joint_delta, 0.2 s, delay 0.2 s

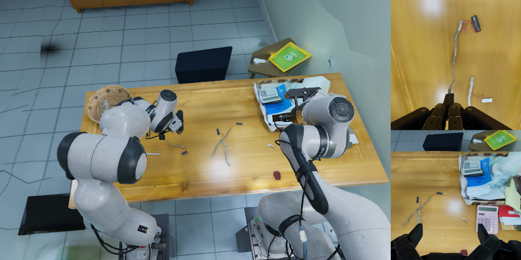R joints -2 -64 -9 -163 -5 128 -6, 351 -356 396, 48 1 -88, 1 -100 -1, 89. L joints -21 7 3 -139 19 140 58, 459 201 123, 0 23 -97, -100 2 1, 4. Camera -130 39 1227, 48 -2 -88, -7 -100 -2

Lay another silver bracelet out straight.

L579544525458450629649496
